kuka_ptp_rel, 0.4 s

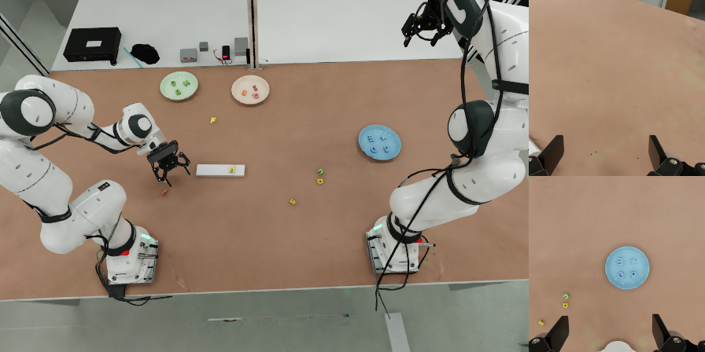R joints 0 -7 -3 -91 1 81 -2, 493 -544 523, -4 2 -100, 0 -100 -2, 89. L joints 48 21 -59 -150 -17 128 145, 249 341 67, -59 -40 -70, -57 82 1, 89. Camera -311 2 1197, 45 -2 -89, -4 -100 0

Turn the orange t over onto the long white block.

L: PTP_REL {A1 6.12, A2 0.14, A3 1.50, A4 -4.48, A5 -0.97, A6 4.17, A7 2.93}
L: GRIP(88.6)
